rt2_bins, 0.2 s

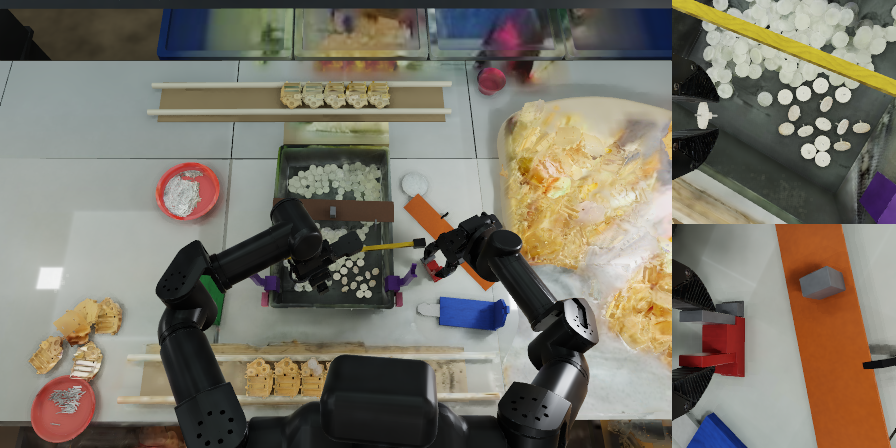R 444 -232 46, -12 23 -97, -87 -49 -1, 48. L 369 101 127, -3 -5 -100, -88 -48 5, 23. Camera 74 59 1389, 35 0 -94, 0 -100 0

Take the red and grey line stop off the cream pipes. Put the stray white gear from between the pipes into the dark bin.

0 129 128 128 128 128 128 247 131 123 126 129 127 127 255
